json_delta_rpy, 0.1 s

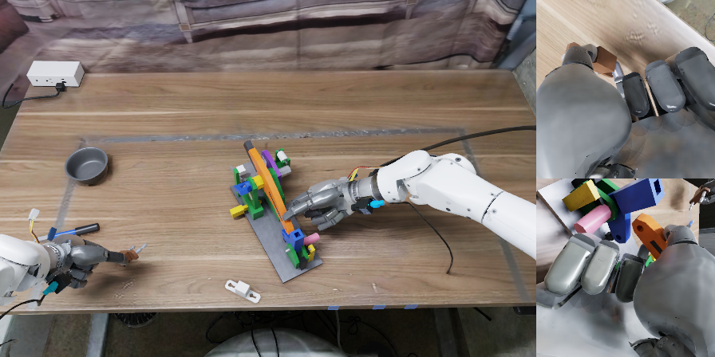R 479 -21 91, -50 84 -19, -45 -7 89, 26, tips -42 -143 235, -41 -182 236, -14 -141 137, 7 -140 130, 21 -146 122. L 391 318 79, -8 -71 -70, 31 65 -69, 25, tips -58 153 218, -59 188 219, -25 149 131, -6 151 126, 10 156 118. Camera 37 28 877, 57 -1 -82, -3 -100 0

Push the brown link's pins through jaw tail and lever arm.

{"right": {"position": {"x": -0.2, "y": 0.0, "z": 1.1}, "rotation": {"roll": -0.2, "pitch": 0.6, "yaw": 0.0}, "grip": 0.00}, "left": {"position": {"x": 1.7, "y": -17.8, "z": 0.4}, "rotation": {"roll": -2.1, "pitch": 1.0, "yaw": -1.7}, "grip": 0.00}}
